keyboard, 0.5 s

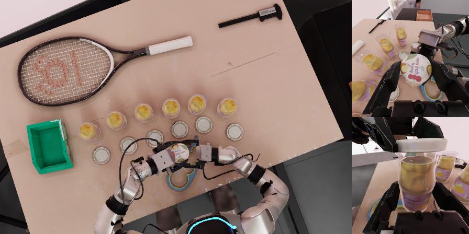R 10 1300 12, -100 8 3, 3 4 100, 61. L 17 1229 17, 81 42 41, 46 -1 -89, 59. Camera 1392, 0 99 10, 100 0 0

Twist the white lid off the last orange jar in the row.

R> f1 w2 e19 x17 L> a1 r7 w2 q16 x15
